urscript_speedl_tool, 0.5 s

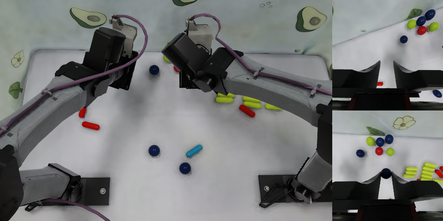R 74 731 356, -3 81 59, 100 2 4, 33. L -123 722 361, 17 77 61, 95 4 -32, 41. Camera 819, 0 94 33, 100 0 0

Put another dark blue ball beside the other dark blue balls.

speedl(in_tool([-0.227, -0.054, -0.152, 0.10, -0.07, -0.18]), a=5) # right
rq_move(255) # right
speedl(in_tool([0.119, 0.179, 0.091, -0.36, 0.31, 0.39]), a=5) # left
rq_move(134) # left
